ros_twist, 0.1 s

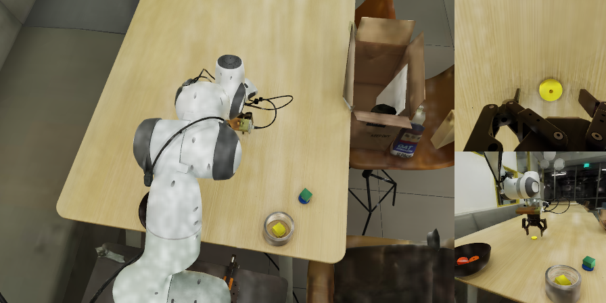R 636 16 21, -1 -1 -100, -3 100 -1, 88. Camera -206 -173 1297, 51 12 -85, 23 -97 0

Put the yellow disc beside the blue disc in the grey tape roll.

twist: {linear: {x: 0.000, y: 0.000, z: 0.000}, angular: {x: 0.00, y: 0.00, z: 0.00}}
gripper: {position: 0.088}
